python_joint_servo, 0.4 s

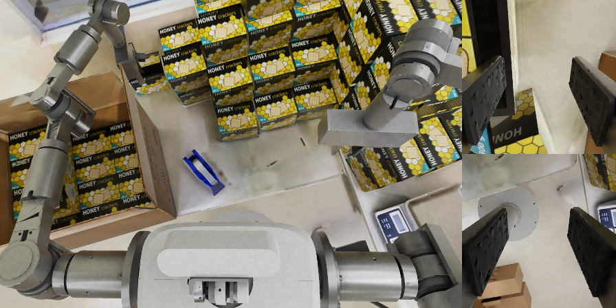R joints 59 71 -29 -101 143 81 65, 280 -271 460, 0 0 -100, -5 -100 0, 41. L joints -164 -83 162 -29 -75 88 54, 674 361 166, -10 -8 -99, -96 -27 12, 45. Camera 52 -37 1179, 29 5 -95, 0 -100 -5
right.servo_j([1.026, 1.232, -0.497, -1.763, 2.503, 1.422, 1.141])
right.gripper.move(0.041)
left.servo_j([-2.860, -1.453, 2.825, -0.506, -1.302, 1.527, 0.937])
left.gripper.move(0.045)

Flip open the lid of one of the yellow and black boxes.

right.servo_j([1.029, 1.235, -0.496, -1.758, 2.501, 1.424, 1.141])
right.gripper.move(0.040)
left.servo_j([-2.829, -1.381, 2.753, -0.793, -1.113, 1.554, 0.757])
left.gripper.move(0.046)
